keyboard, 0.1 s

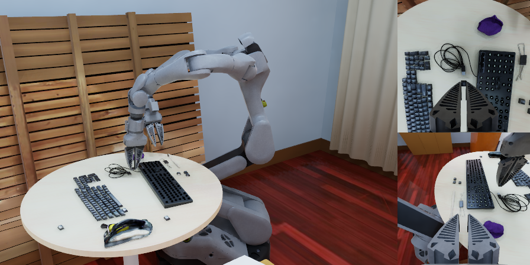R -210 727 1832, 25 81 -53, -91 1 -41, 26. L -304 750 1597, -12 99 0, 87 10 47, 14. Base. Camera 809, 0 34 94, 100 0 0

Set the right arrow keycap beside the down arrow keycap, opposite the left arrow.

L> d14 w4 x5
